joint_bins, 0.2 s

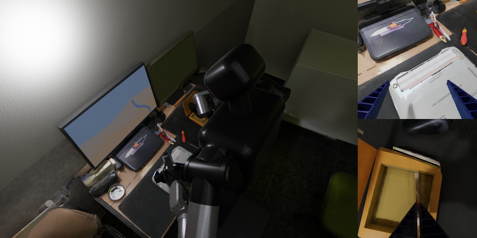R joints -26 -44 44 -109 -19 104 38, 291 -324 37, 12 -50 -86, -98 -22 0, 6. L joints 24 56 -35 -144 -14 38 50, 242 142 127, 68 -39 -62, -50 -87 0, 102. Camera -100 503 1153, 37 -50 -79, -81 -59 -1

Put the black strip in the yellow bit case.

125 128 136 136 126 120 134 0 128 128 128 128 128 128 128 255
